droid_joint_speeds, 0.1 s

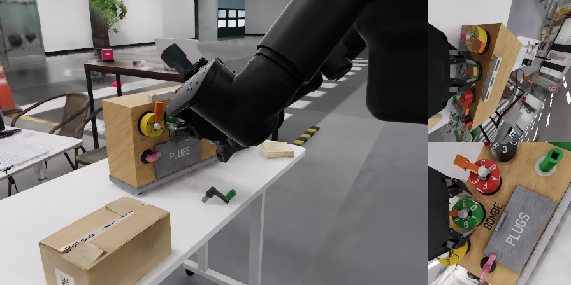R joints -45 -7 87 -66 143 -5 71, 561 16 218, 100 -8 0, 7 88 -47, 76. L joints -30 33 -51 -104 80 13 45, 536 37 257, 80 -31 -51, -9 -91 41, 34. Camera -128 780 500, 55 -76 -33, -81 -58 0

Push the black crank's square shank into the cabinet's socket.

[0.00, 0.00, 0.00, 0.00, 0.00, 0.00, 0.00, 0.28, 0.00, 0.00, 0.00, 0.00, 0.00, 0.00, 0.00, 0.67]
